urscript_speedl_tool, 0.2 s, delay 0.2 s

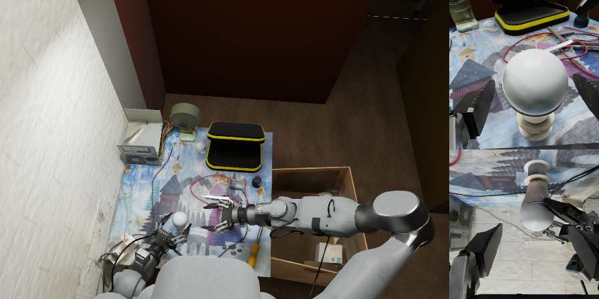R -47 1174 353, -86 49 9, -11 0 -99, 70. L -130 1219 359, 45 39 80, 87 0 -49, 77. Camera 1295, 2 88 47, 100 -2 0

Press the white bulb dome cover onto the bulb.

speedl(in_tool([0.000, 0.000, 0.000, 0.00, 0.00, 0.00]), a=5) # right
rq_move(72) # right
speedl(in_tool([0.036, -0.002, -0.158, 0.00, 0.00, 0.00]), a=5) # left
rq_move(57) # left
